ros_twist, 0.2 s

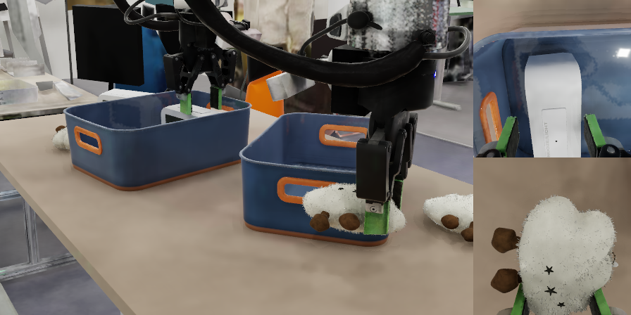R 470 -351 87, 1 0 -100, 85 52 0, 50. L 547 160 88, 0 0 -100, -99 -17 0, 57. Camera 34 -756 327, 51 80 -30, 84 -54 1

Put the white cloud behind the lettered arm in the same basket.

right_twist: {linear: {x: -0.004, y: 0.048, z: 0.145}, angular: {x: -0.01, y: 0.00, z: -0.07}}
right_gripper: {position: 0.010}
left_twist: {linear: {x: -0.001, y: 0.019, z: 0.078}, angular: {x: -0.02, y: 0.00, z: 0.04}}
left_gripper: {position: 0.057}
